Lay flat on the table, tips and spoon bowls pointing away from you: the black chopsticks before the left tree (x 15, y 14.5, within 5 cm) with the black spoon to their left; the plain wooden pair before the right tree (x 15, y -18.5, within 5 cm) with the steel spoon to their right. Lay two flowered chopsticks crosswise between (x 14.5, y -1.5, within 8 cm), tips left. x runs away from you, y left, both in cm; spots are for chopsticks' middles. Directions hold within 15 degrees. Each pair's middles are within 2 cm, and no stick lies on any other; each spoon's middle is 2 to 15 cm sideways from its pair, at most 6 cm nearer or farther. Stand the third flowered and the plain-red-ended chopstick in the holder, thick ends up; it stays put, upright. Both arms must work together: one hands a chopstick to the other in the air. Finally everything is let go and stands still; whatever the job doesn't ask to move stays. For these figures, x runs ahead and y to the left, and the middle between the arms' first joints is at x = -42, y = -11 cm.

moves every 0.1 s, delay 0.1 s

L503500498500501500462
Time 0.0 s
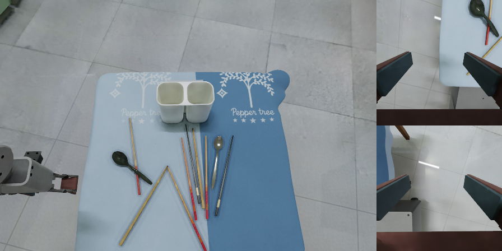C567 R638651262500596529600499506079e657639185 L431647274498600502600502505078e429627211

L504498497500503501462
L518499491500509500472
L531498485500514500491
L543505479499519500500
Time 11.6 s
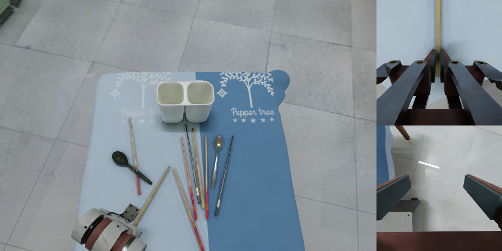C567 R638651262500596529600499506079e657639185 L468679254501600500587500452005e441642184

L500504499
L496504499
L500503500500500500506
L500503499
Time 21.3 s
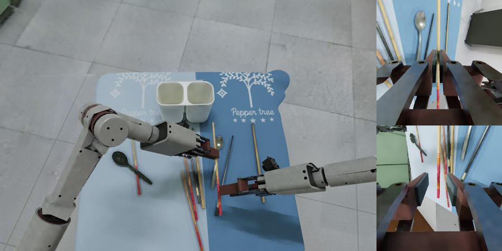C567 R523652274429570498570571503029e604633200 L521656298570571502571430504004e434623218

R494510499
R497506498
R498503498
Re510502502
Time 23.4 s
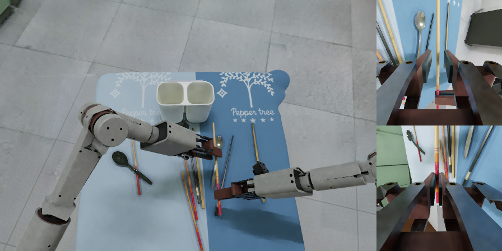C567 R521656273429570498570571500004e609634202 L521654297571570501570429503023e432623218

R502480505497502502500e507496513 L472478499499495504500
R504463511495504503500e507491522 L465479497496490509500
R504446528488511507500 L461490492492480518500
R501431541481517513500 L457500489489471526500
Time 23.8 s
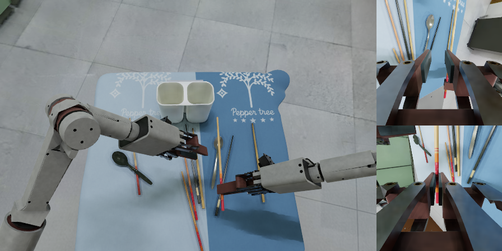C567 R523642279425566497566574485004e608629210 L505646296558581507578442524023e429621219

R496428549477519516500 L456519486488468529500
R492431553474521517500 L455535485487466531500e520502503
R490435554474522517500e491471531 L461543487488471527500e523505500
R490438553474522517500e494474526 L471545489490476521500
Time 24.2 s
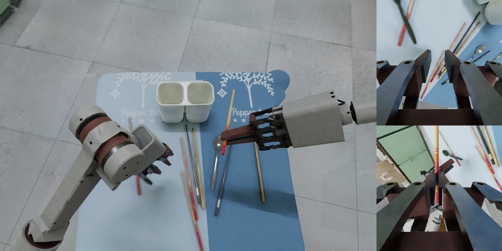C567 R519612301411545501535571439004e602618223 L485660289513599506570487570023e431621220

R491455553474522517500 L481535492493486512500
R490469553474521518500 L492522496497495505500
R489484551474521518500 L494515499499498502500
R489496550474522517500 L497511500
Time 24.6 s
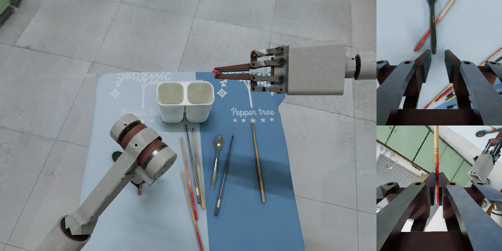C567 R515598325405525519493542409004e597610229 L480671287501600500561500580023e435623219

R489500550473521517500e494497500 L498507500
R489500549473521517500e496495502 L498504499
R491502542477518514500 L499502500
R491500536481515513500
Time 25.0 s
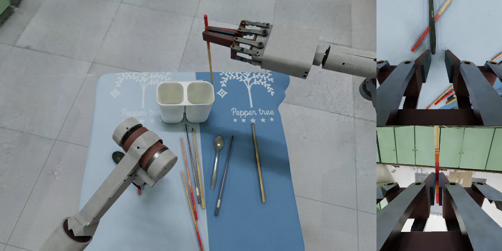C567 R510599346410515541458498409004e593608228 L480673286501600499561500579023e435623219

R493507520488509508500
R496515506495504503500
R499530497498502501500e509515492
R501543491e513521488
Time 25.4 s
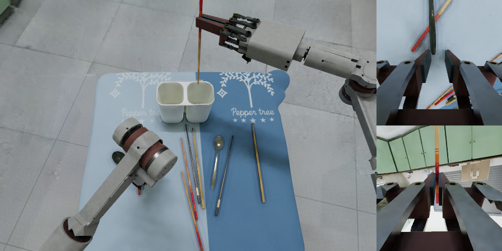C567 R507603352413513548450485415004e591608227 L480673286501600499561500579023e435623219

R502551488
R502552488
R501545490
R502538492
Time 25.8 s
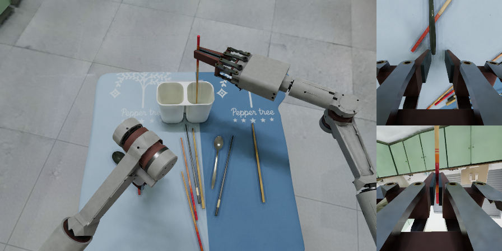C567 R508625347413514548450485415004e594615222 L480673286501600499561500579023e435623219

R501524495
R501511497e509505499
R500504498e508504500
R499502499
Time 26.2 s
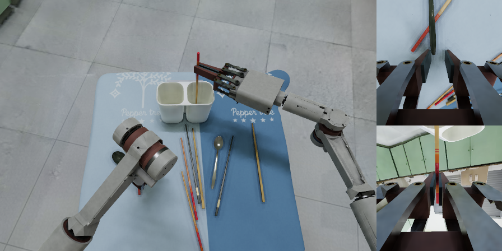C567 R509631346413514548450485415004e596617221 L480673286501600499561500579023e435623219

hold
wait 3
L497504500
L494509500500499500500
L493510500
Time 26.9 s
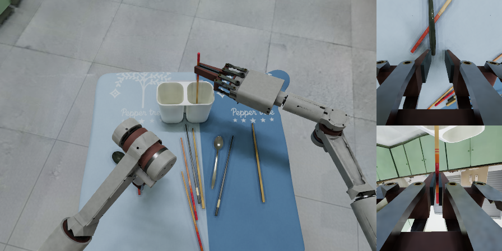C567 R509632346413514548450485415004e597617221 L479675286501600500561500580023e434624218

L493508500
L496506500
L499506500
L500505499
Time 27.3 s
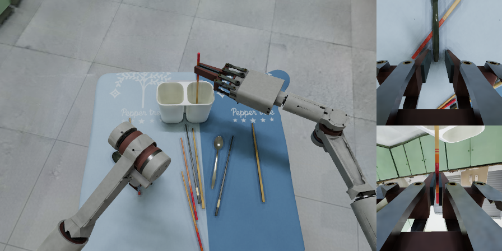C567 R509632346413514548450485415004e597617221 L477678287501600500560500580023e433624217

L500504499
L500502500
hold
hold
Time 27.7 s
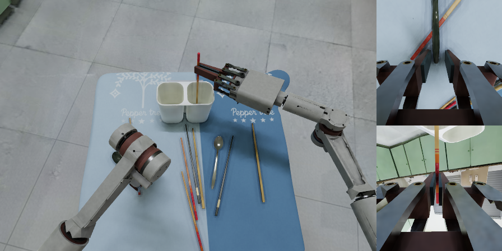C567 R509632346413514548450485415004e597617221 L477679286501600499560500580023e433625216

hold
L499501498500499500495
L498501497500499500495
L499501498500500500492
L500501499500500500492
L500501499500500500493
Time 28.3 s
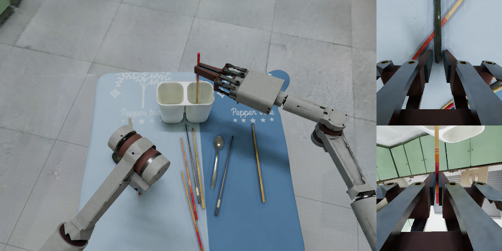C567 R509632346413514548450485415004e597617221 L477679286501600500559500580015e433625216

L500500500500500500494
L499500500500500500495
L500501500500500500495
L500501500500500500495
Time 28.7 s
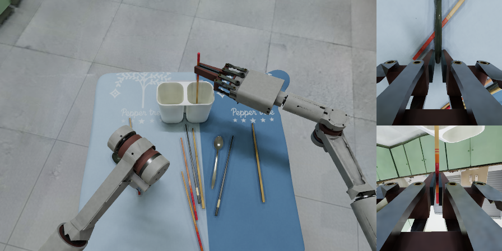C567 R509632346413514548450485415004e597617221 L477679286501600500559500580010e433625216

L500500500500500500495
R501500500500500500536 L500496500500500500495
R501500499500500500536 L500491500500500500504
R510499493500500500525 L499479500500501500500
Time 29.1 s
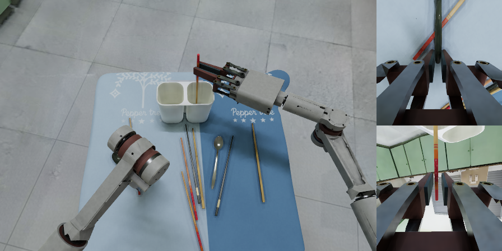C567 R509631346414514548450484415033e597618220 L476678285501600499560500580009e432624216

R519496489500500500506 L498468500500503500500
R525497483501497498500 L489476501501514500500
R528497479503494495500e527517492 L482487501501523500500
R520498478507486486500e536504512 L471494500500532500500
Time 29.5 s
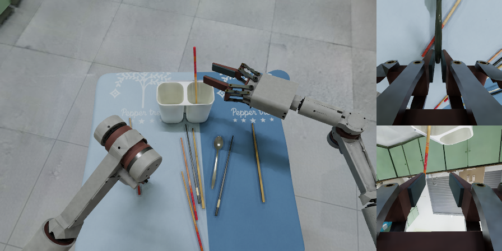C567 R519629339412515544454487412039e603620220 L473668285501600499575500567009e426621219

R511501476511478478500 L464498500500541501500
R508499475514472475500 L464500499500538501500e461488497
R508498474516468472500 L468501499500534501500e467490495
R506504473516468470500 L479505500500521500500
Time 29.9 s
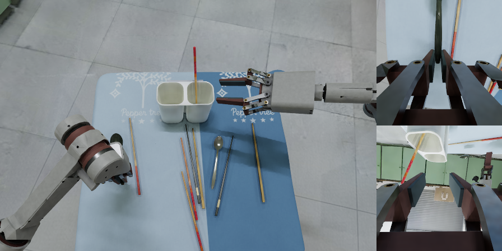C567 R522631326411543512496518402039e613613232 L459668284501600499599499512009e412616218

R505508474516468471500 L488510499500509500500
R503520472516467471500 L495513499500504500500
R503530472516467471500 L498515499
R502534471516467470500 L499516499
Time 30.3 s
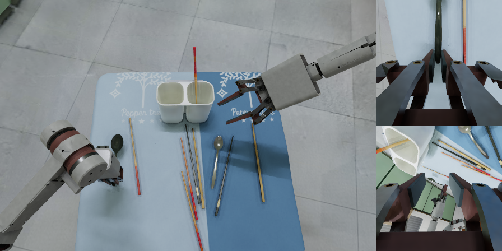C567 R525639314438578489554532422039e610597244 L456673284501600500600499503009e407616216

R501536470516468471500 L500515500
R500537469516468471500e464498491 L500512499
R501536469515469472500e464505485 L500510499
R497529474511475479500 L499507500
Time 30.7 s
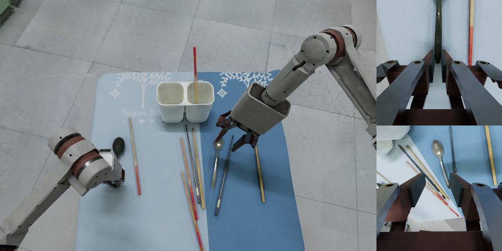C567 R527656302484598493593513465039e598593244 L455678284501600500600499504009e407617215

R497525481508482484500 L500504500
R498519489505491491500
R497514495502497497500
R498511498
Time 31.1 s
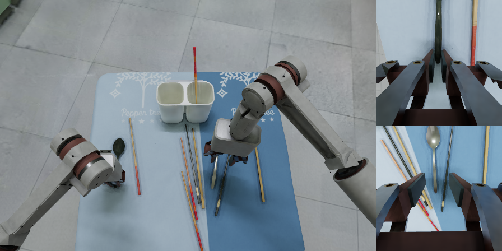C567 R526664296499600500598501482039e591595239 L455679284501600500600499504009e407617214

R498510499
R498507499
R499503499
hold
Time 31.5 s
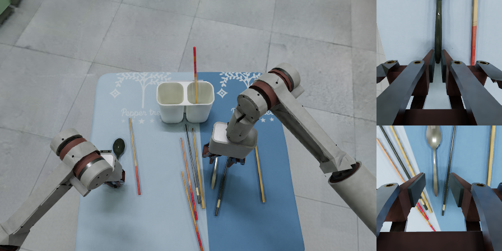C567 R525667296499600500598501482039e591596238 L455679284501600500600499504009e407617214

Re497503496
Re497503496
R498501498
hold
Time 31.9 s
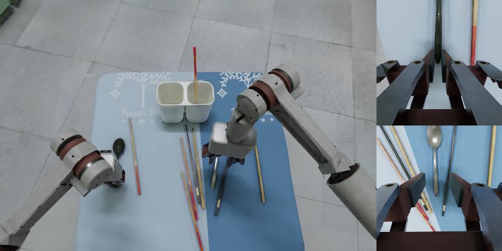C567 R525667296499600500598501482039e590596238 L455679284501600500600499504009e407617214

hold
hold
hold
hold
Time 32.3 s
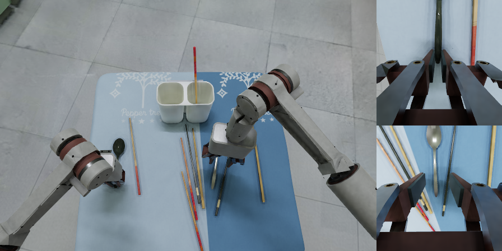C567 R525667296499600501598501482039e590596238 L455679284501600500600499504009e407617214

hold
R500507500500500500483
R499515500500500500483
R497517499500501500490
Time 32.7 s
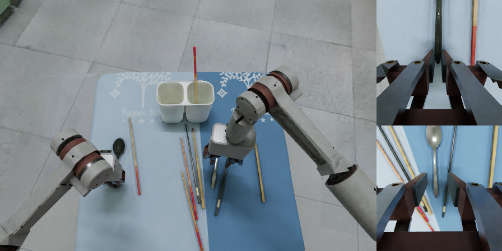C567 R525670296499600500598501482022e589597237 L455679284501600500600499504009e407617214

R496515498
R497512498
R498510499
R499508500
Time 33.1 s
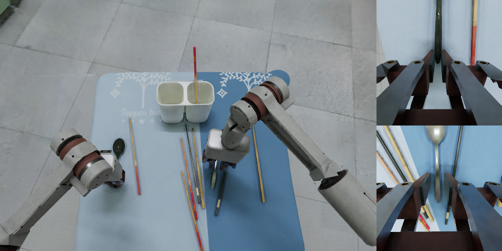C567 R523676296499600500598501481022e588597236 L455679284501600500600499504009e407617214

R500507500
R500506499
R500505499
R500504500
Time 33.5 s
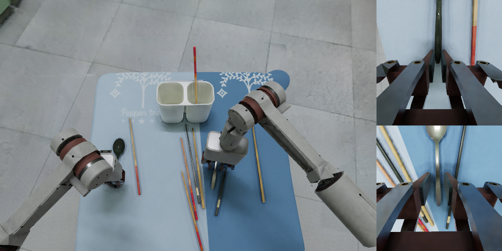C567 R523678296499600500598501481022e587598235 L455679284501600500600499504009e407617214

R500503500
hold
hold
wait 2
R500501500500500500478
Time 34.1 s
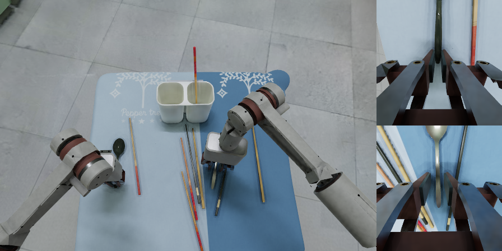C567 R523679296499600500598501481022e587598235 L455679284501600500600499504009e407617214

R501501500500500500478
R502501499499500500489
R501500500500500500494
R500500500500501500494
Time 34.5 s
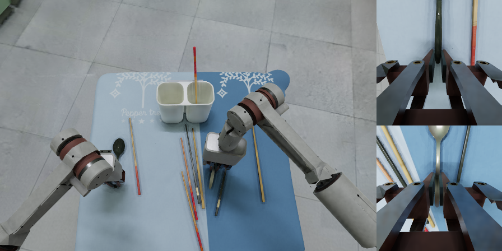C567 R523679296499600501598501481006e587598235 L455679284501600500600499504009e407617214

R500501500500500500494
hold
hold
R500495500500500500504 L500499500500500500514
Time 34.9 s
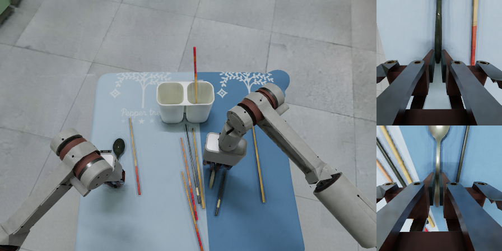C567 R523679295499600500598501481006e587598235 L455679284501600500600499504009e407617214

R500489500 L500499500500500500511
R503478500 L500490500500500501508
R505467501 L500480500
R521476502500497501500 L506474504501497500500
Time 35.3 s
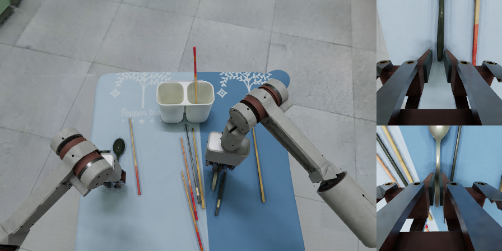C567 R525672294500600499598500482006e591599236 L455676284499600499600501503019e408617216

R536488503500494500500 L513471506501494499500
R553496503501492500500 L523483510500491499500
R564500502501491500500e549531494 L529496512500489500500
R564502502500492500500e545526492 L523506507500493500500
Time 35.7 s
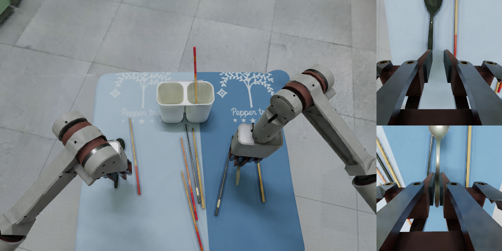C567 R546667297500600500600500494006e606606237 L463669288500600500598500517019e413615220

R557503501500492501500 L514512503500497500500
R541505502501495500500 L507513501
R524509501500498500500 L505513500
R510512500 L503509500
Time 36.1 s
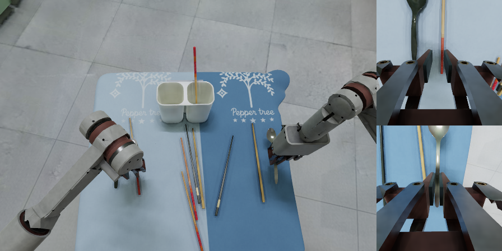C567 R563669297499600500600501503006e619613235 L467674289500600500598500520019e419617221

R503515500 L501505500
R501516499e494508492 Le503504497
R501516499e493508492 Le503504497
R499513499
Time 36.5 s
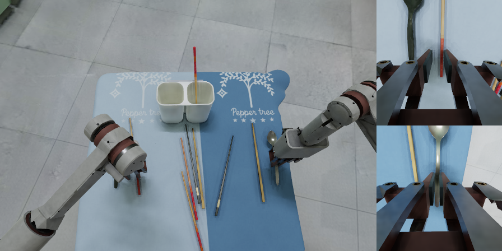C567 R565676297499600500600501503006e620615233 L468675289500600500598500520019e420618221

R499510500
R500506500
R500503499
hold
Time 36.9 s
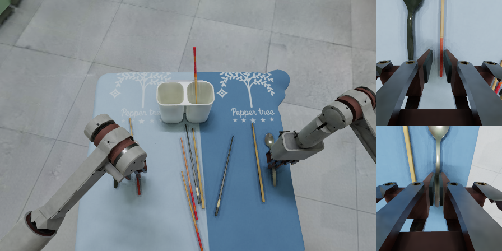C567 R564679298499600500600501503006e619617232 L468675289500600500598500520019e420618220

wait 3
L502503500
L503506500
L504507499
L504506499500499499500
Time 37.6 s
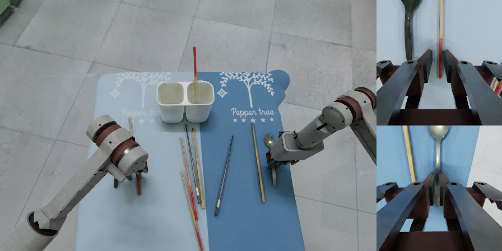C567 R564679298499600500600501503006e619617232 L469677289500600500598500520019e420618220

L502504500
L500504500
L500503500
L500503499
